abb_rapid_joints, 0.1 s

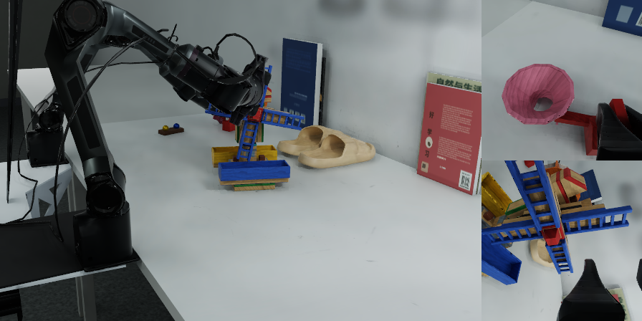R joints -18 79 -40 -84 -65 -13, 342 -199 249, 68 72 -15, 34 -13 93, 40. L joints 1 125 -78 -63 -23 47, 569 384 55, 78 36 -51, 42 -91 -1, 8. Camera -200 -1169 451, 44 84 -30, 89 -46 1
T_ROB_R: MoveAbsJ [-17.8,79.3,-40.1,-83.9,-65.3,-12.7], vmax, fine, tool0;
T_ROB_R: g_MoveTo 40.3;
T_ROB_L: MoveAbsJ [1.0,125.3,-77.8,-62.9,-23.4,46.8], vmax, fine, tool0;
T_ROB_L: g_MoveTo 8.0;

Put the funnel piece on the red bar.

T_ROB_R: g_MoveTo 39.6;
T_ROB_L: MoveAbsJ [-0.1,122.0,-79.0,-62.7,-21.5,47.0], vmax, fine, tool0;
T_ROB_L: g_MoveTo 0.0;
